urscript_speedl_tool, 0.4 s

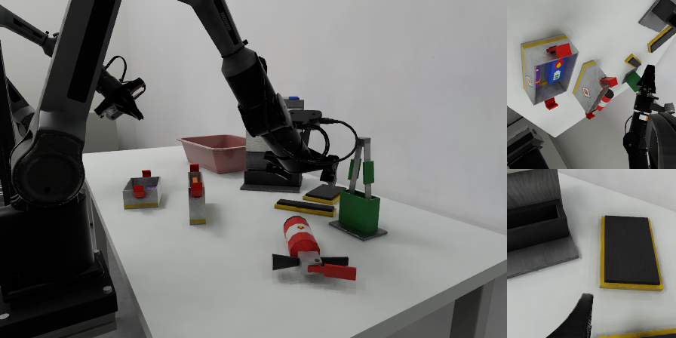R 117 172 683, 44 61 66, 83 0 -55, 93. L -296 56 868, 71 57 -40, 70 -57 43, 0. Camera 243, 0 22 97, 100 0 0

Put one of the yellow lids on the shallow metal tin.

speedl(in_tool([0.003, 0.002, 0.060, 0.00, 0.00, 0.00]), a=5) # right
rq_move(16) # right
speedl(in_tool([0.000, 0.000, 0.000, 0.00, 0.00, 0.00]), a=5) # left
rq_move(255) # left
